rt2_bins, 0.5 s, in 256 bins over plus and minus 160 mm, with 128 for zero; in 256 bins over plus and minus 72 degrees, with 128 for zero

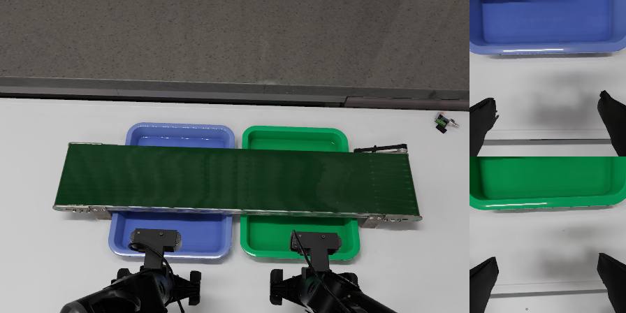R 182 -153 89, 29 -1 -96, -2 -100 1, 99. L 182 108 90, 30 1 -95, -2 -100 -1, 99. Camera 17 -7 871, 48 -1 -88, 1 -100 2

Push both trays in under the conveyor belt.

1 128 128 128 128 128 128 1 128 128 128 128 128 128 0
